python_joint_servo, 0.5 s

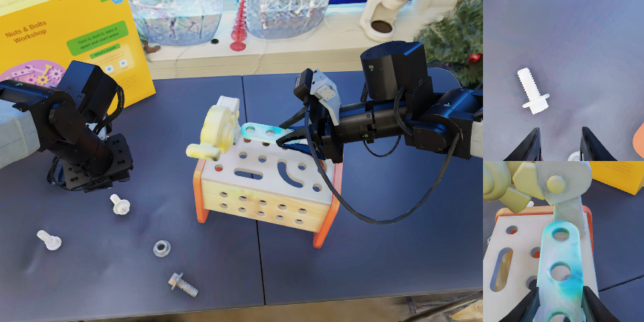R joints 35 99 71 -6 -31 -18, 348 -51 196, 28 82 -49, 94 -34 -2, 30. L joints -23 102 81 -56 -1 -37, 350 255 111, 20 -7 -98, 23 -97 11, 29. Camera 15 71 631, 55 -8 -83, -12 -99 1
right.servo_j([0.614, 1.732, 1.233, -0.109, -0.538, -0.318])
right.gripper.move(0.030)
left.servo_j([-0.405, 1.786, 1.413, -0.983, -0.021, -0.646])
left.gripper.move(0.029)

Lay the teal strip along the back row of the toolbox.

right.servo_j([0.603, 1.749, 1.249, -0.113, -0.554, -0.336])
right.gripper.move(0.020)
left.servo_j([-0.381, 1.911, 1.472, -1.030, -0.093, -0.880])
